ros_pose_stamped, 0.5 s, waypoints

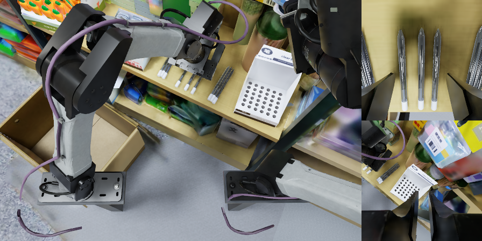R 177 -204 812, 90 0 -43, 17 -92 36, 15. L 341 -61 468, 45 -24 -86, -46 -89 1, 78. Camera -116 -5 1154, 39 -2 -92, -1 -100 1
right_pose: {position: {x: 0.1768, y: -0.2042, z: 0.8123}, orientation: {x: 0.828, y: 0.170, z: 0.523, w: 0.108}}
right_gripper: {position: 0.0149}
left_pose: {position: {x: 0.3412, y: -0.0607, z: 0.4682}, orientation: {x: 0.938, y: -0.228, z: 0.254, w: 0.066}}
left_gripper: {position: 0.0778}

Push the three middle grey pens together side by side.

right_pose: {position: {x: 0.1767, y: -0.2042, z: 0.8126}, orientation: {x: 0.829, y: 0.169, z: 0.523, w: 0.108}}
right_gripper: {position: 0.0146}
left_pose: {position: {x: 0.3381, y: -0.0582, z: 0.4611}, orientation: {x: 0.940, y: -0.230, z: 0.245, w: 0.060}}
left_gripper: {position: 0.0631}
